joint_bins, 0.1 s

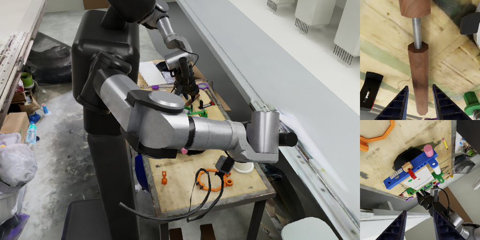R joints -69 -87 73 -80 -151 82 18, 317 -237 237, -23 70 -67, -88 14 45, 35. L joints -60 72 -82 -123 47 74 141, 313 294 26, 17 20 -97, -76 65 0, 33. Camera 113 -981 905, 9 78 -62, 99 -12 0

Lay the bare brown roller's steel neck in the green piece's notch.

128 128 128 128 128 128 128 88 124 128 124 128 128 127 127 84
